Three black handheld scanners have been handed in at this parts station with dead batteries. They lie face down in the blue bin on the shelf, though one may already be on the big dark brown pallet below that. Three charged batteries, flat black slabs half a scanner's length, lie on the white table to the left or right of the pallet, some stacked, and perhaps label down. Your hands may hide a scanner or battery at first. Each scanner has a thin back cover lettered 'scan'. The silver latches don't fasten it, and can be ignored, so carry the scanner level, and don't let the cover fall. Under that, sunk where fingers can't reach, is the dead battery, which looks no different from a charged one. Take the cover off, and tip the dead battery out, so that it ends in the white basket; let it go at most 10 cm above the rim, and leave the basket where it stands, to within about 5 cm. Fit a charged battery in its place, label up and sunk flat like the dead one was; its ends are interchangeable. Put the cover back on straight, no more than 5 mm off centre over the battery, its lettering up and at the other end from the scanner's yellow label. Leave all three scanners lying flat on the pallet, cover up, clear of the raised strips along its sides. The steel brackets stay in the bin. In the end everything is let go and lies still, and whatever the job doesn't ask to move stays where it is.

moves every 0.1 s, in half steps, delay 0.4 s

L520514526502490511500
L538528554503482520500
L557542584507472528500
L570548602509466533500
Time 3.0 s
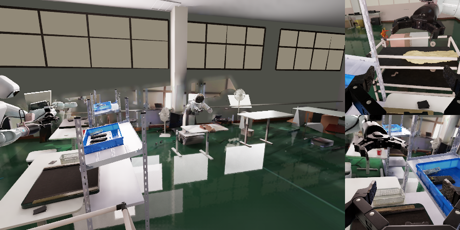C512 R251593586490511599599487511098e215590464 L239595606551507415414507449099e141597680

L576550614511462534490
L579546618510460531490
L580544620513458528488
L579542618514458526493
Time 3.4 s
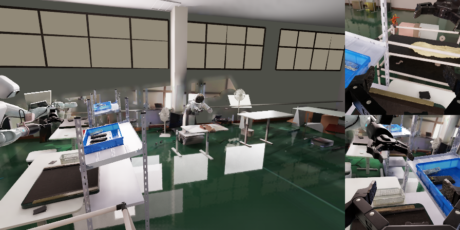C512 R251593586490511599599487511098e215590464 L248602618561519423422493437099e140593682

L578538613515458523500
L580538609516458521500
L580538603519460518500
L581536599522460516500
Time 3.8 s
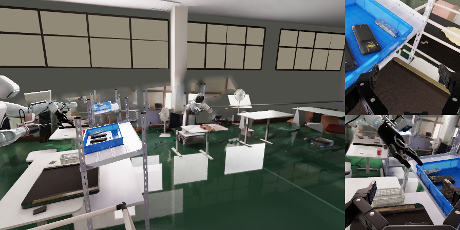C512 R251593586490511599599487511098e215590464 L261614639572539442445482419088e141586685

L578534590522460514500
L575532580523462513500
L563528561520468509500
L554526545519474507500
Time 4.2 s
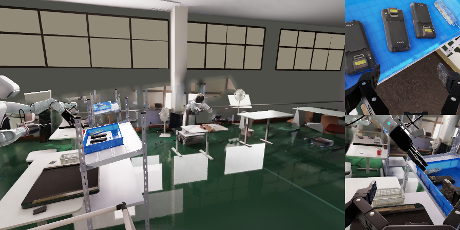C512 R251593586490511599599487511098e215590464 L278629668576560477483485403085e151580685

L530516517511488504500
L512506491
L502500494
hold
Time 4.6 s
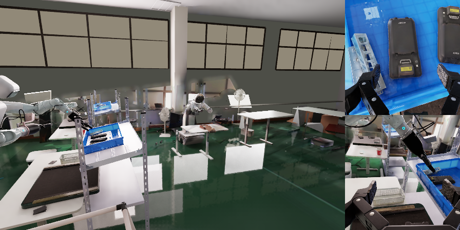C512 R251593586490511599599487511098e215590464 L289636685573568506510498401085e164578682

hold
L510514502500498500500
L519528500503496499500
L527546495
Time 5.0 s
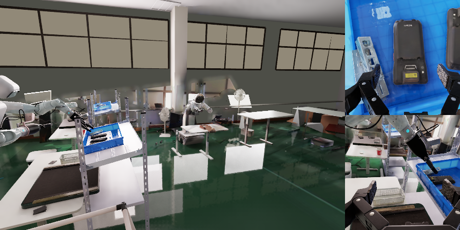C512 R251593586490511599599487511098e215590464 L293638688571569513515503401085e170579679

L532558488502498501500
L532558494
L531556492500498500500
L524544498
L517536495
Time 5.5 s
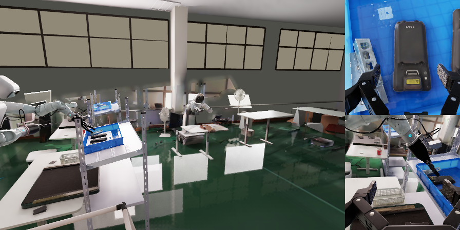C512 R251593586490511599599487511098e215590464 L297641688572568516517504402085e172581677

L510522495
L506516496
L503508499500502500494
L500506500500502500494
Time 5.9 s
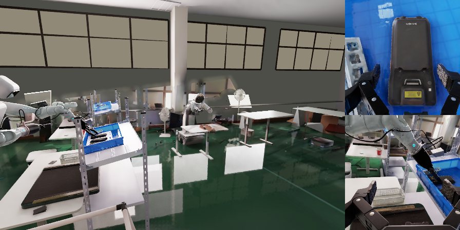C512 R251593586490511599599487511098e215590464 L303651689572567518520505402085e177586673

L498504499500500500462
L497504501499498502465
L497502501499500502475
L497502501500500500476
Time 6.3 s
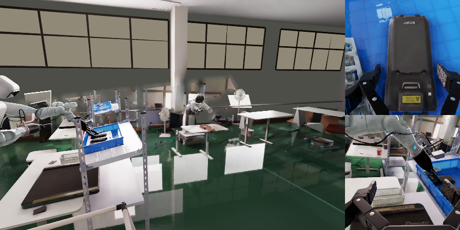C512 R251593586490511599599487511098e215590464 L304654688572567517519505402082e178587671

L497502501500500500476
hold
hold
hold
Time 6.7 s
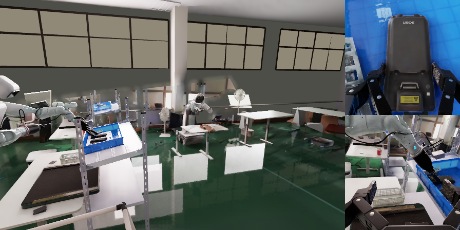C512 R251593586490511599599487511098e215590464 L304654688572567517519505402070e178587671

L496486499
L492472497
L489446496
L492418493
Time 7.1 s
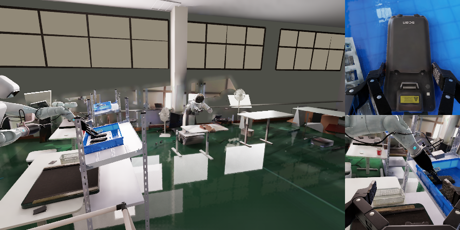C512 R251593586490511599599487511098e215590464 L304654688572567517519505402070e178587671

L486396491501506496490
L480390491501512498490
L463406491500534500490
L452428491499550502490
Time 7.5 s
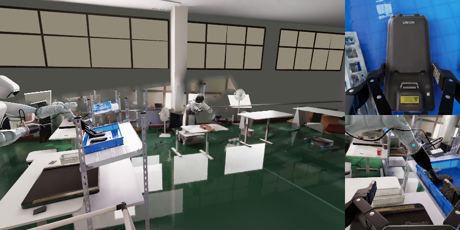C512 R251593586490511599599487511098e215590464 L300650687570569517519505402070e177584673

L462452512497530501490
L440466502498532499490
L411476464500554500490
R495530519488496498500e515486505 L381500464499548502490
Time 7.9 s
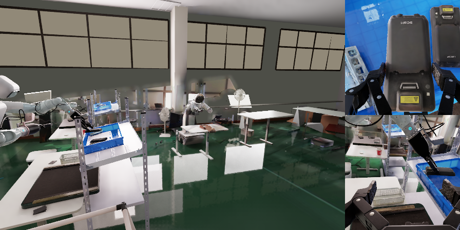C512 R251593586490511599599487511098e215590464 L293635681570571502497506400070e173575678

R492560540477494498500e530482517 L374514465500536500490
R489588555467490497494 L374540455502534501490
R486606567461486497494 L373564456501532504490
R482616574455484495478 L390592458502532507490
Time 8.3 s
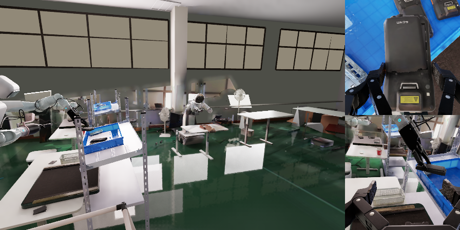C512 R250594587490512599598487512098e216590465 L278631675566573479464506407070e165571683

R480620578453484494481 L406608460502532507490
R479622577452486491488 L426616446503536510490e496526494
R477622577452488491500 L439616433503538510490e519526490
R476616572455490490500 L464590411502540507490
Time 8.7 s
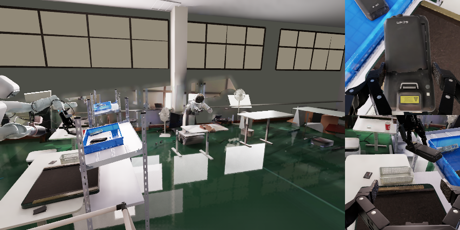C512 R248613598483537591597491522090e226586474 L253640665557573463441506420070e152576686

R475610570457492489500 L479566388497542508490
R479594558465494490500 L491534388495540507490
R482576551471494492500 L502508401494536506490
R492542527482498496500 L513490441496520501490
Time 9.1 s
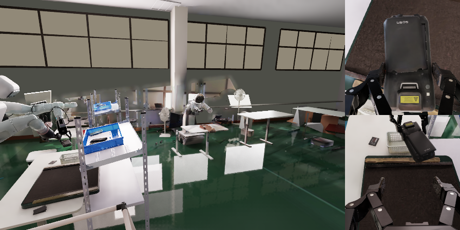C512 R243639613478566572595497532075e239581497 L238662654541578452421505439070e151581685

R495510509 L513490475498506499490e521488495
L508494496e501488503
L508494503
L509494503
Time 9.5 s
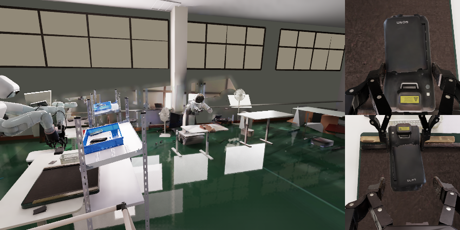C512 R240656623480582554594500535075e243577520 L234670637524578443408499460070e164585680

L506496500
L504496499
L504498499
L503498499
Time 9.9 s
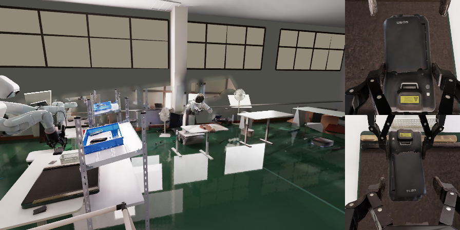C512 R239657625480583552593500536075e243577523 L235669634522578441407499463070e167583679

hold
hold
R498516506499500502508
R496534511497500501508
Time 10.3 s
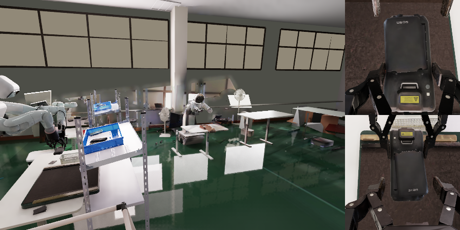C512 R239657625480583552593500536075e243577523 L235669634523578441407499463070e167583679

R491540514497498503509
R491536514499498502505
R495526509
R494516504
R498506506500500500495e503490503
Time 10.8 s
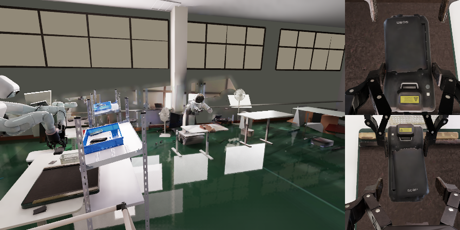C512 R240661625480584551593501535082e242578525 L236669634523578441407499463070e167583679

R496502505500500500495e503486503
R498498506500498500465
R499498504502498501467
R497498503502500501478
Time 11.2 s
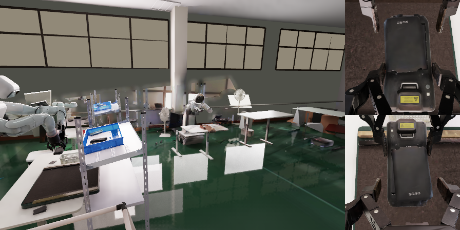C512 R239666626479584550593502536085e241580527 L236669634523578441407499463070e167583679

R495498502502500501485
R495498502500500500485
R495498502499500502485
R497498503
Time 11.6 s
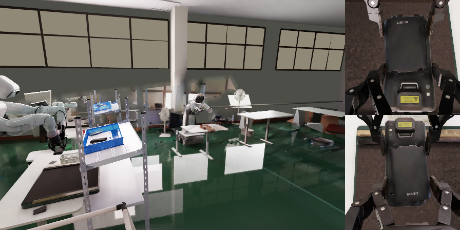C512 R240666626479584550593502536065e242579527 L235669634523578441407499463070e167583679

R500500500500500500490
R503500499501500498491
R504500499500500500491
R504502499
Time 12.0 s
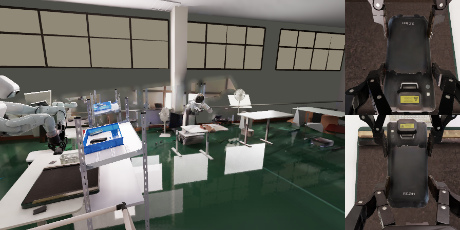C512 R239666627479584550593502536060e242579527 L236669634523578441407499463070e167583679

hold
hold
hold
hold
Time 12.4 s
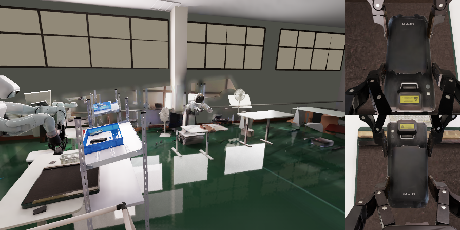C512 R239666627479584550593502536060e242579527 L236669634523578441407499463070e167583679

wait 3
R501490498
R501482498
R505464493
R508454484
R523440472503500499490
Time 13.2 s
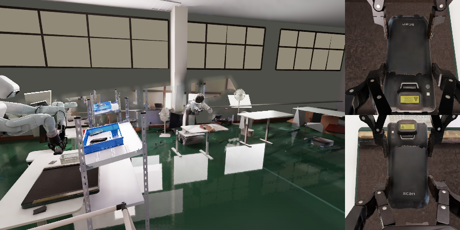C512 R239666627478584550593503536060e242578527 L236669634523578441407499463070e167583679

R531432462 Le498484506
R555438454505500498490 L503510527497476509490e478488513
R570446453508502496490 L511522559493450519490
R569460455504506499490e506462472 L511534581487428525490
